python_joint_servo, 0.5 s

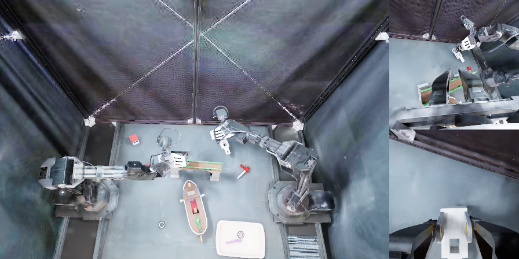R joints -43 16 10 -9 50 35, 321 -147 72, 24 8 -97, 31 -95 0, 40. L joints 8 -4 29 68 35 -129, 177 36 203, 63 -57 -53, -26 -79 55, 21. Camera -222 6 1251, 44 0 -90, 2 -100 1
right.servo_j([-0.755, 0.276, 0.182, -0.152, 0.881, 0.614])
right.gripper.move(0.040)
left.servo_j([0.147, -0.065, 0.502, 1.192, 0.609, -2.248])
left.gripper.move(0.021)

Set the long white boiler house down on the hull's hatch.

right.servo_j([-0.675, 0.224, 0.059, -0.156, 0.920, 0.694])
right.gripper.move(0.000)
left.servo_j([0.005, -0.029, 0.395, 1.154, 0.661, -2.161])
left.gripper.move(0.022)
